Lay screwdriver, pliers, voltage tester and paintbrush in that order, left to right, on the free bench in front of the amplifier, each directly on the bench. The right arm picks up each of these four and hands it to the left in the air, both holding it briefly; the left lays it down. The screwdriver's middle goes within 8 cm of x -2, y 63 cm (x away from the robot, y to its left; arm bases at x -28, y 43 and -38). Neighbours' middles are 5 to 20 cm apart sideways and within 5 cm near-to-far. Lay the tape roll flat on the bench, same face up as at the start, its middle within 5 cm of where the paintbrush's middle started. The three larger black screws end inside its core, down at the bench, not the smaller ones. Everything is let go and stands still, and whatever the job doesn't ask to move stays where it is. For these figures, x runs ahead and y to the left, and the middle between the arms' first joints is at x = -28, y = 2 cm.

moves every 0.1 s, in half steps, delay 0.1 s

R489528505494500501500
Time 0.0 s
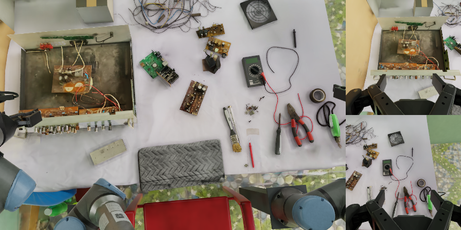C578 R623702317496587549600501506087 L389705298495588548599500510087

R466604515477502504500
R438708514457504505500
R423796490437508505500
R450706483455506503500
R459718449452510501500
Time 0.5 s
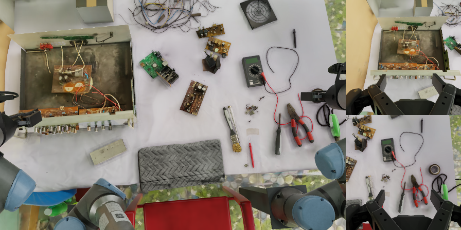C578 R612740317495597523600505502087 L389705298495588548599500510087

R467736410446514498500
R473706415452512499500
R488662404458512498500
R499638399460512496500
R503636394460512494500
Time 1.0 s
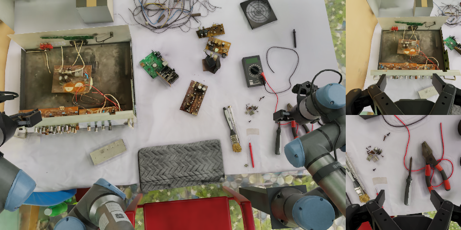C578 R607784299496599488600503491087 L389705298495588548599500510087

R501554452482506498500
R499512488
hold
hold
hold
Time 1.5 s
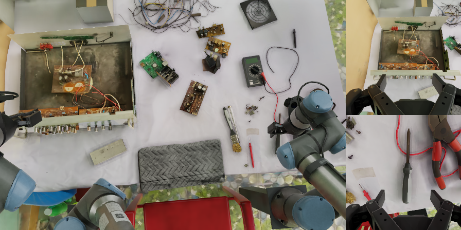C578 R607796290497597476599500486087 L389705298495588548599500510087

R502506500500500500460 L500500500502470484460
R502512500500500500460 L500500500503444470460
R502516500500500500460 L500500500504434464461
R500514500500500500470 L500500500503442468477
R500514502500500500486 L500500500503446470494
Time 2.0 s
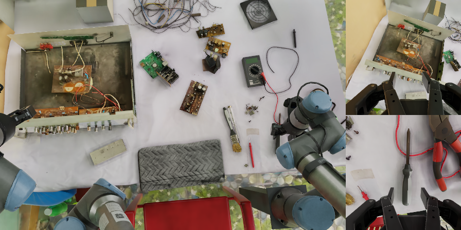C578 R607797290497597476599500486050 L389705298495588548590484540051

R500514502500500500494 L500500500503448470500
R500512500 L500500500503454474500
R502510500 L500500500503458476500
R502508500 L500500500502462480500
R502508500 L500500500502466482500
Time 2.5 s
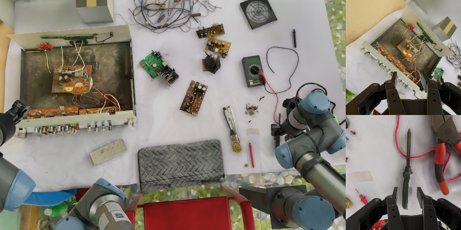C578 R607800290497597476599500486040 L389705298495588548563466569048

R500508500 L500500500502468482500
R500508500 L502500500502470484500
R500508500 L502500500502474484500
R500506500 L500498500501480490500
R500506500 L500498500501482490500
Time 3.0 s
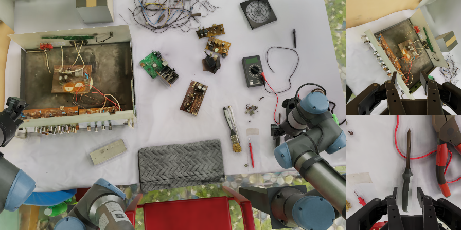C578 R607802290497597476599500486040 L389705298495588548540458581048

R500506500 L500498500501478490500
R500506500 L500498500501476486500
R500506500 L500500500501476486500
R502506500 L500500500501478486500
R502506500 L500500500501476488500
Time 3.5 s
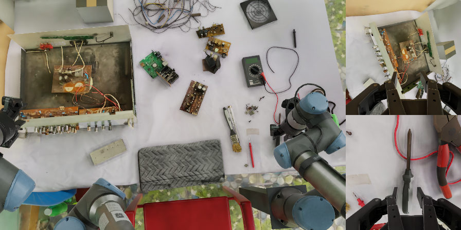C578 R607803290497597476599500486040 L389705298495588548521454586048

R502506500 L500500500501476488500
R500506500 L500500500501476488500
R500506500 L500500500501482490500
L500500500501490494500
hold
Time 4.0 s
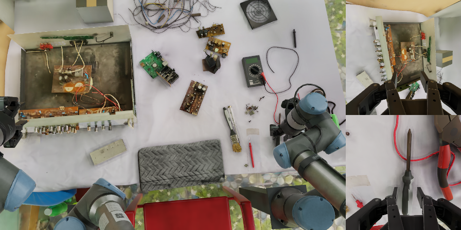C578 R607804290497597476599500486040 L389705298495588548502452588048

hold
hold
R500500500500498500460
R500500500500498500460
R500498500500500500461
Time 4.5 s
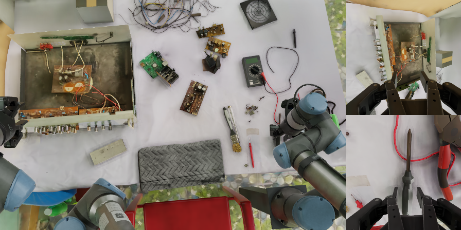C578 R607804290497597476599500487031 L389705298495588548502452588048

R500498500500500500477
R500498500500500500480
R500498500502500500480
R500498500502500500480
hold
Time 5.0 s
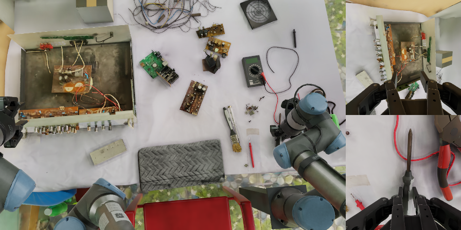C578 R607804290497597476599500487021 L389705298495588548501452588048

hold
hold
R500486500
R500472500
R481454510500510500490
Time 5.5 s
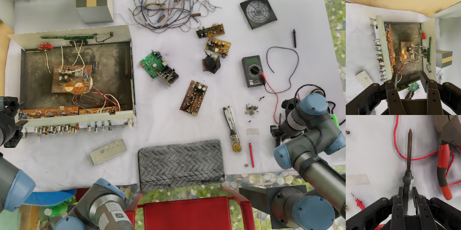C578 R607802290497597476599500487021 L389705298495588548501452588048

R462448518500520500490
R435444529500536500490
R424444534500542500490
R416444537500546500490
R416444537500546500490
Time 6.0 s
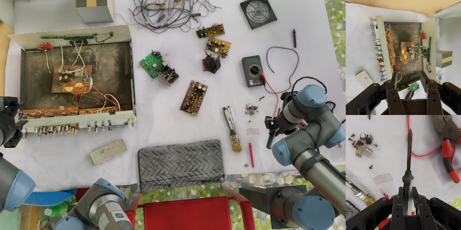C578 R596791295492597477594500465021 L389705298495588548501452588048

R416444535500546500490
R416444537500546500490
R416444537500546500490
R416444537500546500490
R418446537500546500490
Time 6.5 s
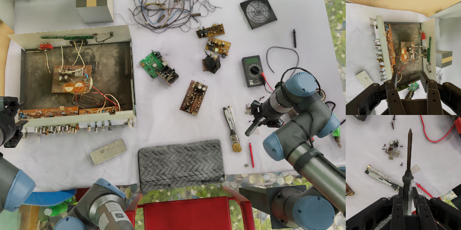C578 R576778304484597482575500433021 L389705298495588548501452588048

R418446537500546500490
R416444537500546500490
R416444537500546500490
R415444539500546500490
R415444539500546500490
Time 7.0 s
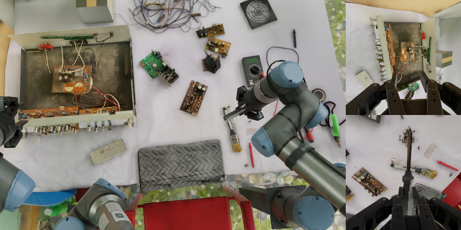C578 R557765313479597489545500411021 L389705298495588548501452588048

R415444539500546502490
R416444537500546500490
R432456531500538500490
R447464523500530500490
R475484511500516500490
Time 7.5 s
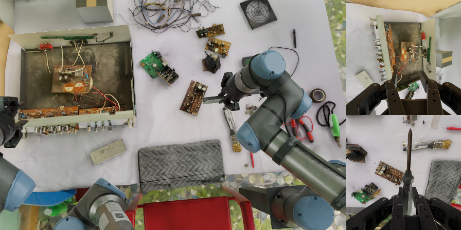C578 R539753321476597496513499401021 L389705298495588548501452588048

R487492505502506500490
hold
hold
L504500502
L513500511498500496500
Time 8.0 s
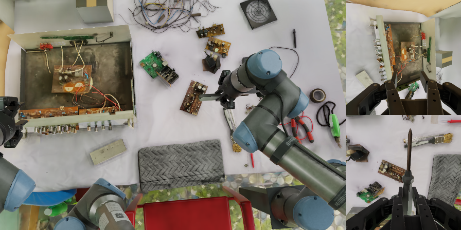C578 R537752322476597498508500400021 L389705298495588548501452588048

L525500527495500491500
L540502542491500487500
L557504554488500485500
L573508566486500482500
L592514576482500482500
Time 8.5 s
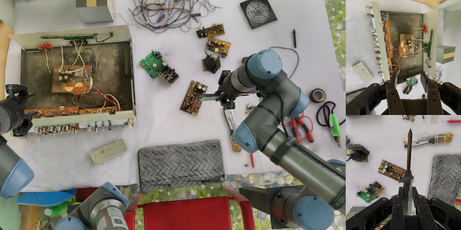C578 R537752322476597498508500400021 L397705306503590543497457590048

L614522583480500484500
L636530585475500485500
L658538583475500489500
L679548577473500493500
L700556566474500497500
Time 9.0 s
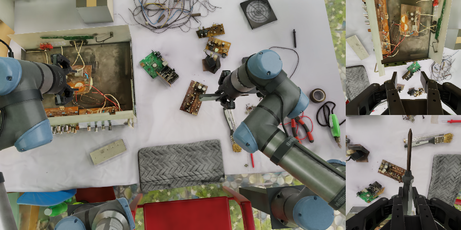C578 R537752322476597498508500400021 L427712325513596526493475597048

L716564549474500501500
L728572528477498506500
L730576508479498510500
L727580488483498512500
L716578471485500512500
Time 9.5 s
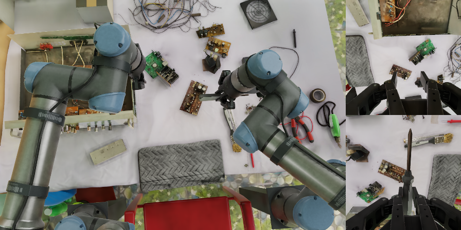C578 R537752322476597498508500400021 L477727333510599508492493599048

L698576455489500513500
L670568450493500511500
L638560448495500510500
L603546459497500508500
L563528473
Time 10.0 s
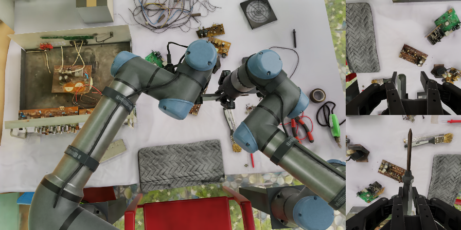C578 R537752322476597498508500400021 L518742323502600500492500600048

L528512487
L506504497
hold
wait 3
R500480500
R500460500
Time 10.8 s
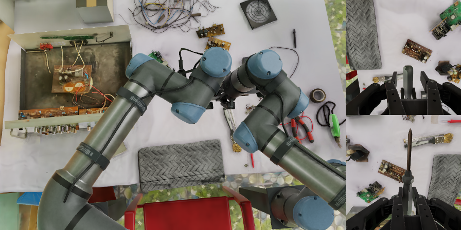C578 R537752322476597498508500400021 L523745321500600500492500600048

R500452502
R500462502
R500480500
R502490500
hold
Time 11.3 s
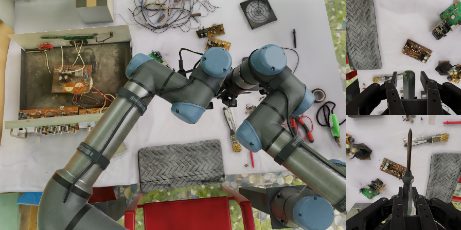C578 R537744322476597498508500400021 L523745321500600500492500600048

hold
L500500500500500500460
L500500500500500500460
L500500500500500500460
L500500500500500500468
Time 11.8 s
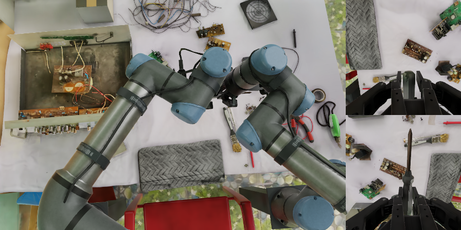C578 R537744322476597498508500400021 L523745321500600500492500600028

L500502500500500500475
L500502500500500500475
L498502500500500500475
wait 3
R498498500500500500540
R498496500500500500540
